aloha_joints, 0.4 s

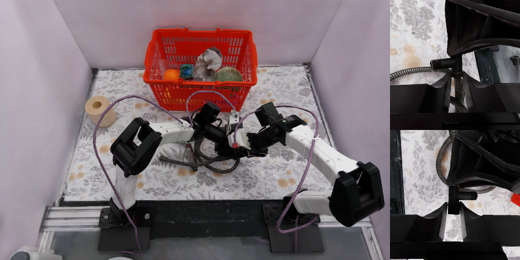R joints 24 73 51 -52 -29 -72, 210 -157 112, 4 54 -84, 98 14 13, 26. L joints -46 115 71 -1 57 10, 212 -112 93, -33 -86 -38, -88 14 45, 23. Camera -185 28 947, 51 1 -86, -1 -100 -3
[-0.801, 1.999, 1.235, -0.020, 0.999, 0.172, 0.26, 0.416, 1.271, 0.894, -0.903, -0.506, -1.261, 0.29]

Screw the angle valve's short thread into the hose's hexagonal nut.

[-0.800, 2.003, 1.236, -0.031, 1.006, 0.180, 0.00, 0.386, 1.272, 0.921, -0.980, -0.509, -1.282, 0.00]
